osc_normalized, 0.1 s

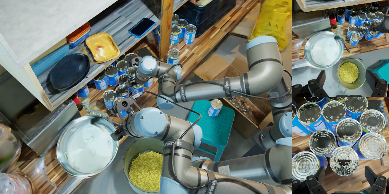R 667 108 133, 37 -8 -93, -18 -98 1, 87. L 375 364 412, 47 0 -88, 1 -100 0, 88. Camera 26 530 1263, 41 -30 -86, -60 -80 0

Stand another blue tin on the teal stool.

[0.009, -0.001, -0.023, 0.000, 0.000, 0.000, -1.00, 0.000, 0.000, 0.000, 0.000, 0.000, 0.000, -1.00]
